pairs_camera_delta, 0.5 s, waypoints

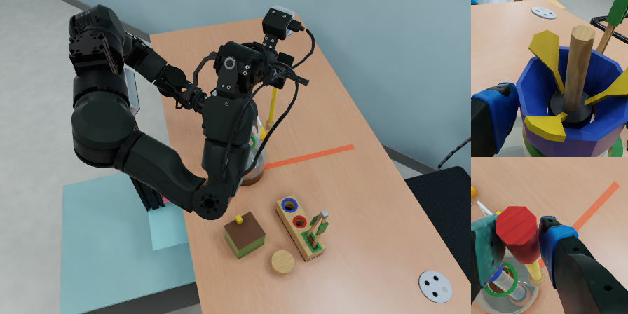R 87 -186 673, 42 -24 87, 85 45 -28, 16. L 18 -87 962, 80 49 -33, -57 48 -66, 52. Camera 922, 0 -57 -82

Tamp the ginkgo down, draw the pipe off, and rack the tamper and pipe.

R: position x=-51 y=-130 z=+103 rotation rx=-21.4 ry=-7.7 rz=-15.0 grip=-16 | L: position x=+0 y=+0 z=+0 rotation rx=+0.0 ry=+0.0 rz=-0.1 grip=-41
